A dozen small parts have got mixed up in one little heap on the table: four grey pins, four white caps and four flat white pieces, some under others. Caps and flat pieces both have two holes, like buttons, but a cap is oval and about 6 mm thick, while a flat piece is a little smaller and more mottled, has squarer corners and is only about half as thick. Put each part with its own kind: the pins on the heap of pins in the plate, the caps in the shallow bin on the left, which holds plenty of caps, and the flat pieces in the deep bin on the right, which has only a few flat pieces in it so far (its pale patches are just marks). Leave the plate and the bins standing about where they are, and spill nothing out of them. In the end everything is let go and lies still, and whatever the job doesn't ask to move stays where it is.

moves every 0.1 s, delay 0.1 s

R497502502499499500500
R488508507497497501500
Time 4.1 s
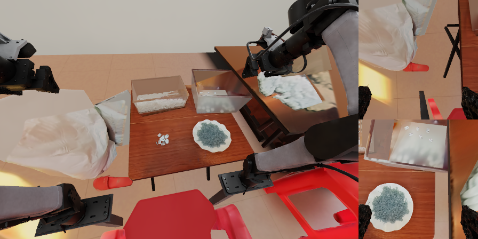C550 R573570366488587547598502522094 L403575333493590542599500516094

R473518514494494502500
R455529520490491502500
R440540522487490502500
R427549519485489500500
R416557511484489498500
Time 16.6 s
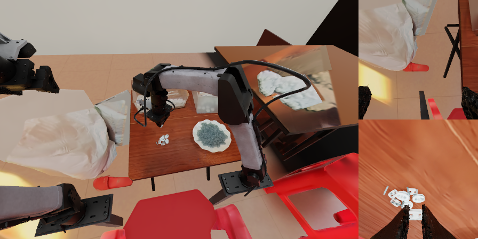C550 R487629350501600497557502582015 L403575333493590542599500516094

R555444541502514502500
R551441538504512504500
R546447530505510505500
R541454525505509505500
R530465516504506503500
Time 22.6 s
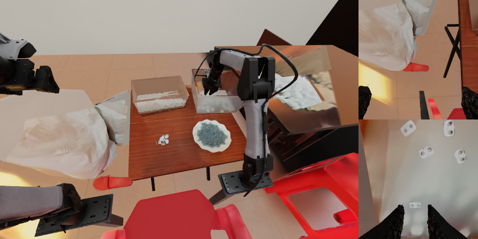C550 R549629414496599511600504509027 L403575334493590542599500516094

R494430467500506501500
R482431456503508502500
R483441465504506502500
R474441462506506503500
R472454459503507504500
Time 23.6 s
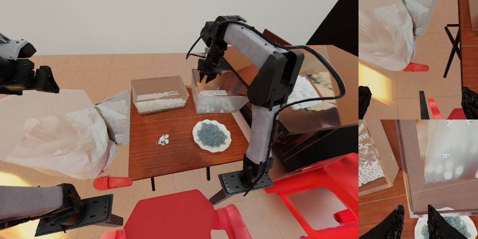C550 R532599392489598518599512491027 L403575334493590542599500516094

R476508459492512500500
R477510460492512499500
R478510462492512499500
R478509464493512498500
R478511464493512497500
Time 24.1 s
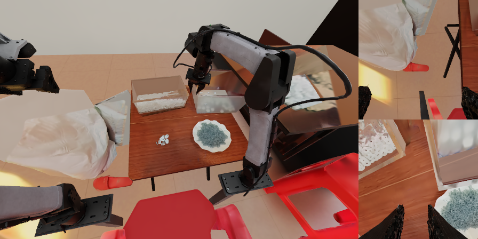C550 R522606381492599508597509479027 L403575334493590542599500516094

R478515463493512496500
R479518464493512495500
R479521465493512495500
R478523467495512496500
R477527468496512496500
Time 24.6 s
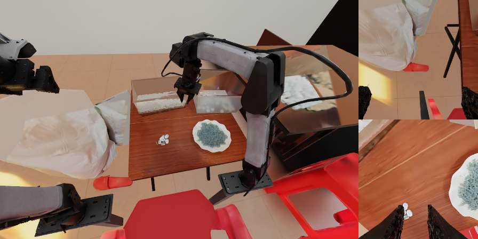C550 R511613368496600501594504465027 L403575334493590542599500516094

R477528468498512498500
R476527470500512499500
R476526471501512501500
R474523473503512502500
R475524475503510503500
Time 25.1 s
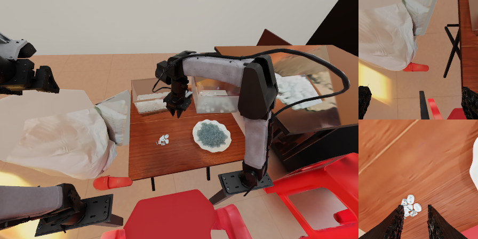C550 R501624356498600498588501453027 L403575334493590542599500516094

R477523477503508503500
R485516484503506503500
R490516489503504502500
R494517492502502502500
R496518492
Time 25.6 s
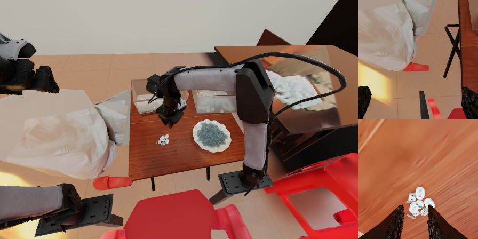C550 R495632350494600501585505447027 L403575334493590542599500516094

R497517492
R498513492
R499513491
R500513490
R500513489
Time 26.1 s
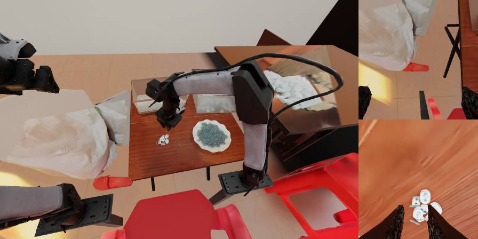C550 R493636349491600503584509446027 L403575334493590542599500516094

R500513488
R502511489
R503511490
R505511491500499497500
R505510491500499497500
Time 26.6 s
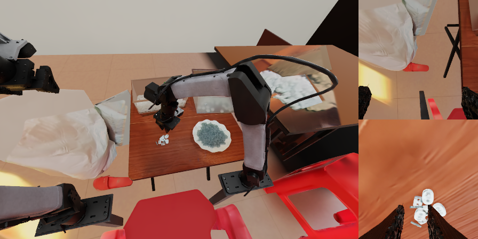C550 R491639348491600503584509446027 L403575334493590542599500516094

R505509491500499497500
R505506492500499497500
R505505493500499497500
R506505493499498496500
R506505492499498496500
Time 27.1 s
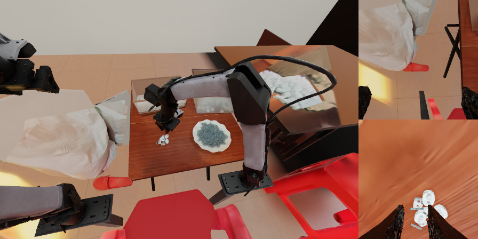C550 R491640348490599503584510446027 L403575334493590542599500516094

R506504493499498496500
R507503495500499497500
R506502498
R505501500
R502498501
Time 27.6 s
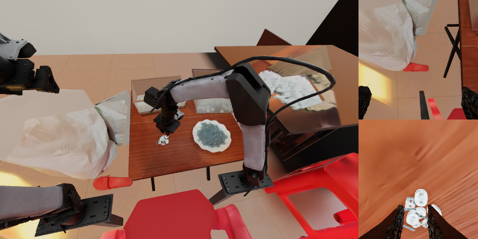C550 R492642346493600502584507447027 L403575334493590542599500516094

R502498501
R501498501
R501498501
R501498500
R501498500
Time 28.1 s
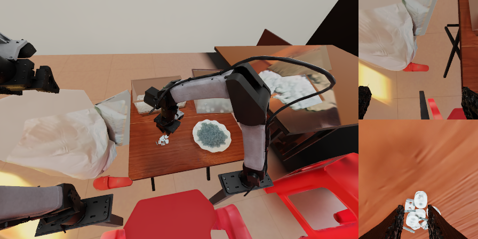C550 R493642346493600503584507447027 L403575334493590542599500516094

R500498500
R500498500
R500498500
R500498500
R499498500
R499498500
R499503499499500499500
R499509497498500498500
R500512497498500497500
R500516497497500496500
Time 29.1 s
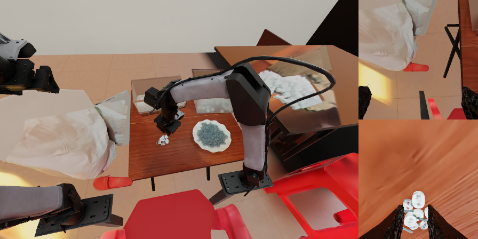C550 R493642346494600502585506447027 L403575334493590542599500516094

R502519497497500495500
R502520497497500495500
R501516498497500496500
R501513498498500497500
R500510499
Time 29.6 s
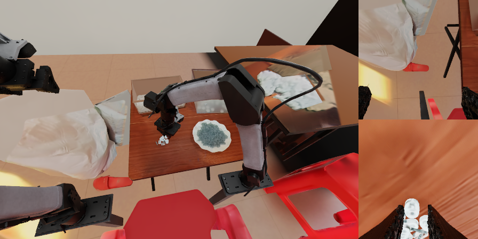C550 R494646345499600500585501447027 L403575334493590542599500516094

R499509499
R499509499498500498495
R499509499499500498495
R499509499499500498494
R500509500499500498494
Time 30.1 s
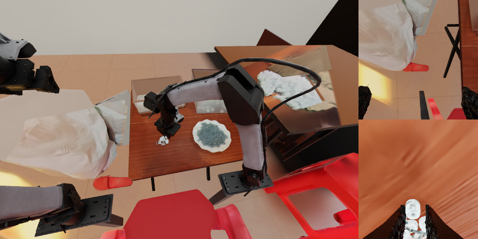C550 R494646345499600500585501447021 L403575334493590542599500516094

R500509499498500498494
R501508498498500498494
R502508498498500498494
R502508498498500499495
R502508498499500499495
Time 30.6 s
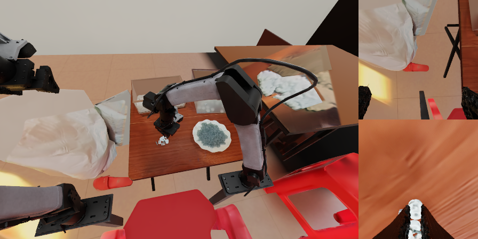C550 R494646345499600500585500447013 L403575334493590542599500516094

R502508498499500499495
R502508498499500499495
R501493498499500500507
R500478499
R500456499
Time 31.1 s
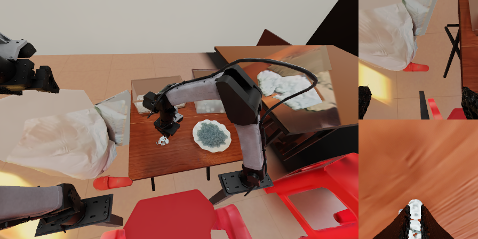C550 R494646345500600499585499447013 L403575334493590542599500516094

R499437500
R499446500
R504461497
R507474495
R504478497501501503500
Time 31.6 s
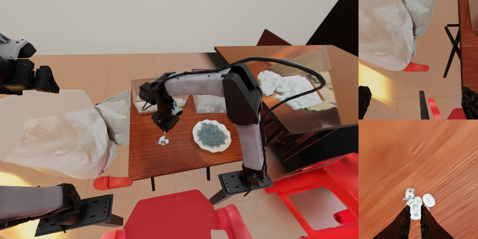C550 R493636345503600497585496447013 L403575334493590542599500516094

R501478500502500505500
R499478501503500505500
R499480500502500505500
R500487500501500503500
R500496500
